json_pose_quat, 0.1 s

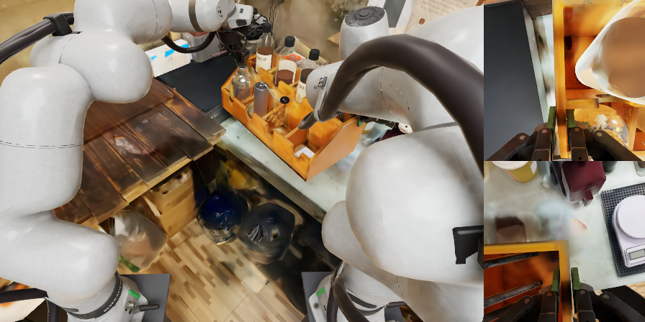R 411 -372 167, 23 -32 -92, -82 -58 0, 12. L 730 -41 164, 20 -28 -94, -81 -58 0, 12. Camera -202 -32 683, 66 -1 -75, -1 -100 0
{"right": {"position": [0.411, -0.372, 0.167], "rotation": [0.091, 0.870, -0.450, 0.180], "gripper": 0.012}, "left": {"position": [0.730, -0.041, 0.164], "rotation": [0.080, 0.876, -0.450, 0.155], "gripper": 0.012}}

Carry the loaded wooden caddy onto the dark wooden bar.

{"right": {"position": [0.405, -0.358, 0.186], "rotation": [0.092, 0.869, -0.453, 0.179], "gripper": 0.000}, "left": {"position": [0.726, -0.028, 0.182], "rotation": [0.082, 0.875, -0.452, 0.152], "gripper": 0.000}}
